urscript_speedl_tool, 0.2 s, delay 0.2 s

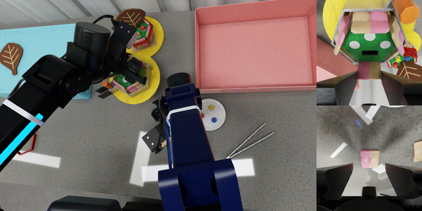R -113 686 11, -38 88 -29, 61 0 -79, 59. L -184 557 202, 29 87 40, -82 1 57, 38. Camera 726, -20 97 14, 98 21 0

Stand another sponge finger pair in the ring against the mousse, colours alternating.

speedl(in_tool([0.000, 0.000, 0.000, 0.00, 0.00, 0.00]), a=5) # right
rq_move(74) # right
speedl(in_tool([0.012, -0.001, 0.019, 0.00, 0.00, 0.00]), a=5) # left
rq_move(255) # left
